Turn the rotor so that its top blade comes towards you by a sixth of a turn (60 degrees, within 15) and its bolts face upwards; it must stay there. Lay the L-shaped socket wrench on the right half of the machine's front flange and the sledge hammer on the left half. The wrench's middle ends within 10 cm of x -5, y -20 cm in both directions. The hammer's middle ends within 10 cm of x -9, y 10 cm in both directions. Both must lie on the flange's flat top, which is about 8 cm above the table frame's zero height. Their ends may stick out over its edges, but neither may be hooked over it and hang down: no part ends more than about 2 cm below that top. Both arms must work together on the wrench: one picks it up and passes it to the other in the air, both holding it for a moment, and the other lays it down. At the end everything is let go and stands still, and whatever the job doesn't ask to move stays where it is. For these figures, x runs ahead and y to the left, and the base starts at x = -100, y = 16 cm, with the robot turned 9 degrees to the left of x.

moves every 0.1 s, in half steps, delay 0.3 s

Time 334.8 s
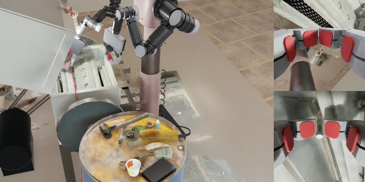C537 R356840771448584488585551488000e441762834 L452800726481594529431466564000e504749674 E494560

hold
hold
hold
hold
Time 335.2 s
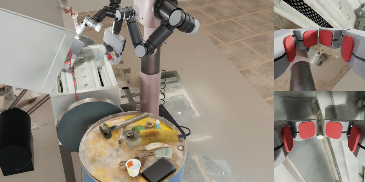C537 R356840771448584488585551488000e441762834 L452800726481594529431466564000e504749674 E494560

hold
hold
hold
hold
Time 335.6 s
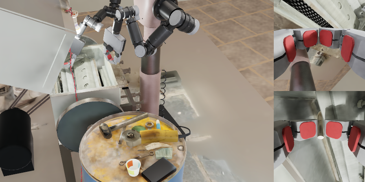C537 R356840771448584488585551488000e441762834 L452800726481594529431466564000e504749674 E494560

R500500500500500500514
R500500500500500500508
hold
hold
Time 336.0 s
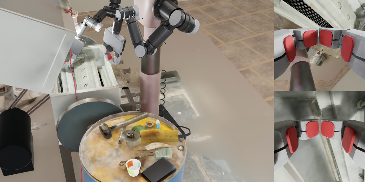C537 R356841771448585489585551488000e441762834 L452800726481594529431466564000e504749674 E494560

hold
hold
hold
R503494499500500500512
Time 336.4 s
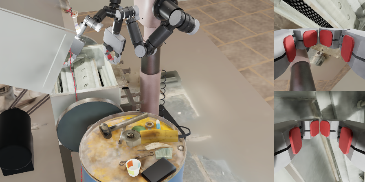C537 R356841771448585489585551488007e441762834 L452800726481594529431466564000e504749674 E494560

R504488501500500500512
R512474502500500500515
R516464503500500500514
R518462502500500500516
R518460502500500500514
R519460500498500499517
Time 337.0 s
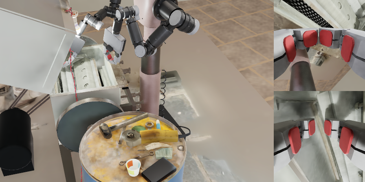C537 R357838773448585489585551487026e442762835 L452800726481594529431466564000e504749674 E494560

R519458500498500499513
R511476499
R503494499
hold
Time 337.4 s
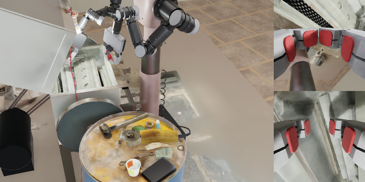C537 R362828773448585489585551487055e443762834 L452800726481594529431466564000e504749674 E494560

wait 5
R504498501502494501500
R506494502504490501500
R510486508508482503500
R516480510512472502500
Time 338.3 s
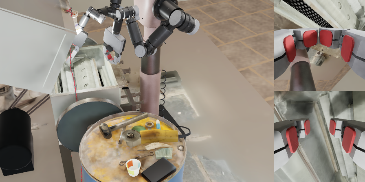C537 R363825773448585488585551488055e443762834 L452800726481594529431466564000e504749674 E494560

R518480510512468502500
R518476510512468502500
R518476510512468502500
R516476508512468502500
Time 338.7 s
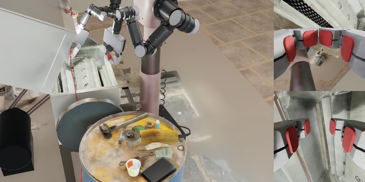C537 R366822774449585485585552507055e441763837 L452800726481594529431466564000e504749674 E494560

R518476510512468502505
R518476510512468502505
R516476510512468502500
R516476510511468504500
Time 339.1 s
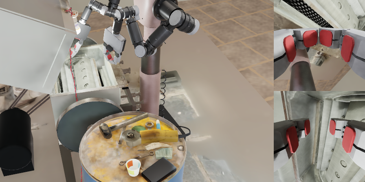C537 R370817776453586481579551533057e438763842 L452800726481594529431466564000e504749674 E494560

R514480509511468504500e492496510
R514484509513468504500e491496508
R515484507511470504500
R513486506511468506500
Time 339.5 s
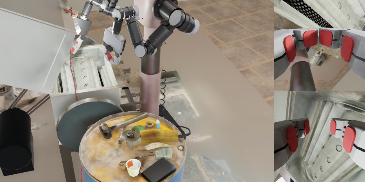C537 R374813779456587478566548557059e434761847 L452800726481594529431466564000e504749674 E494560

R511488506513468506500
R512492508513468506500
R510490508512468508500e499500510
R510492508513468506500e500500506
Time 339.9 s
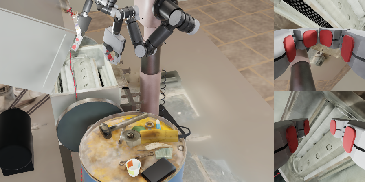C537 R377810780459588475550545574059e431759849 L452800726481594529431466564000e504749674 E494560

R514492503511468506500
R511492506511468506500
R510492508513468506500
R510490508512470508500e496496505
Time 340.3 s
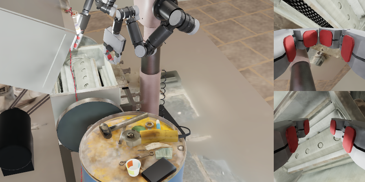C537 R380808781461588473524538589059e429758852 L452800726481594529431466564000e504749674 E494560

R511490506510470508500e499500502
R513492504511468506500
R513492506513468506500
R510492508513468506500
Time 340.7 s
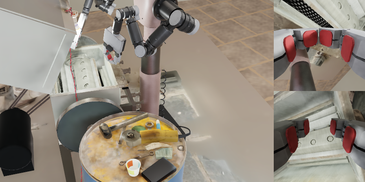C537 R383806783463589472498530595059e427756855 L452800726481594529431466564000e504749674 E494560

R511492506513468506505
R511490506511468506505e498496499
R511490506511468506500e501500498
R511492504510470508500
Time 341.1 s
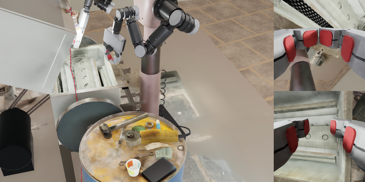C537 R386804784466590471473520594061e424753857 L452800726481594529431466564000e504749674 E494560

R511492506512468508500
R512492508513468506500
R511490506511468506500
R511492506513468506500e496492494
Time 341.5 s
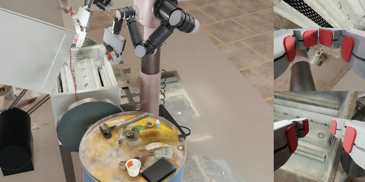C537 R388802785469590471449510586062e423751858 L452800726481594529431466564000e504749674 E494560

R503494503507484504500e501502490
R501498498
hold
hold
